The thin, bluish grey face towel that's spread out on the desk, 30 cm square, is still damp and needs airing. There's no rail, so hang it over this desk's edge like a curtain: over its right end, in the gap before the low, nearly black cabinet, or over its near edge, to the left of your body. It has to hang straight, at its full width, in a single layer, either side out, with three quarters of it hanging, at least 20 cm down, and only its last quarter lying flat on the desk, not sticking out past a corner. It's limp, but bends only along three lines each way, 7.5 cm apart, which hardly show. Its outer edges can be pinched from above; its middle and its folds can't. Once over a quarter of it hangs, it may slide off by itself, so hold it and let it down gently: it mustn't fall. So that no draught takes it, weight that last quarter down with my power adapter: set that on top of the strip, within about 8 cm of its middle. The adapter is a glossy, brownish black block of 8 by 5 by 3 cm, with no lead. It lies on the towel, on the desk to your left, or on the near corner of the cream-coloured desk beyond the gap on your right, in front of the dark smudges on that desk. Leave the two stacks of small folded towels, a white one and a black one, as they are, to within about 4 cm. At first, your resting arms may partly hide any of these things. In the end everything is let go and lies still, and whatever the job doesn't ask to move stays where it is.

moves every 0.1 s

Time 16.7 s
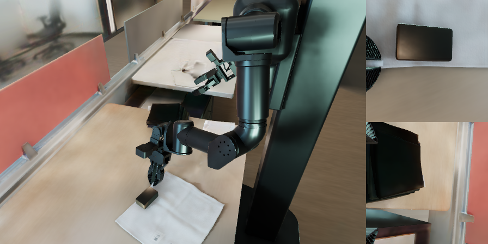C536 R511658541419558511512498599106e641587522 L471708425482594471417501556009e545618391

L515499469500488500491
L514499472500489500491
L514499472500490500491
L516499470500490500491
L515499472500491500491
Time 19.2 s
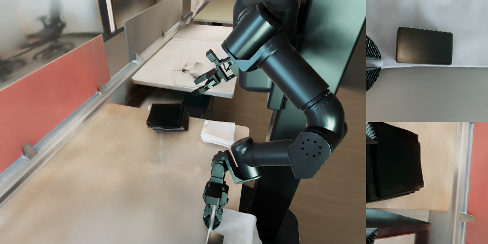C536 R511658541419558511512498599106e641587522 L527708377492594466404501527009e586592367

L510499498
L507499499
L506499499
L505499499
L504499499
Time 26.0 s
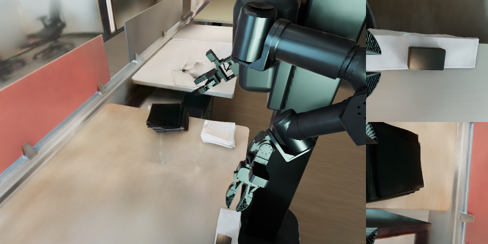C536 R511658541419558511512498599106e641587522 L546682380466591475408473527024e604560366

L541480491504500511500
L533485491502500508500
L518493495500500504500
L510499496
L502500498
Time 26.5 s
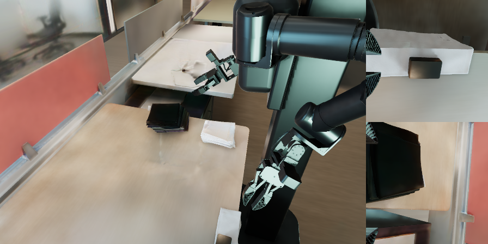C536 R511658541419558511512498599106e641587522 L556677378457587477411462526024e608548368

L501500498
L501500498
L501500498
hold
hold
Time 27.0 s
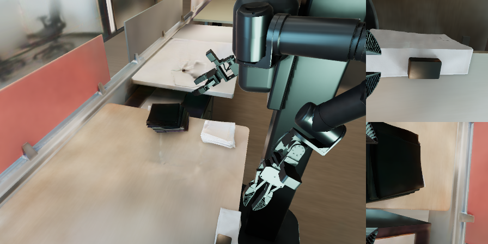C536 R511658541419558511512498599106e641587522 L556677378457587477411463526024e608548368

hold
hold
hold
hold
hold
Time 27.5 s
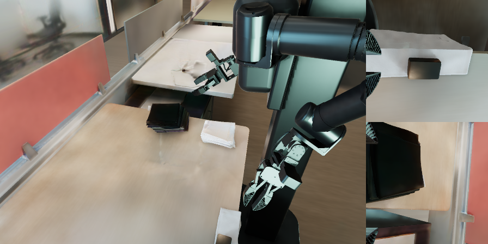C536 R511658541419558511512498599106e641587522 L556677378457587477411463526024e608548368

hold
hold
hold
hold
hold
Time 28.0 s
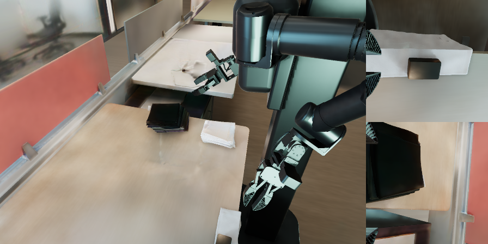C536 R511658541419558511512498599106e641587522 L556677378457587477411463526024e608548368

done
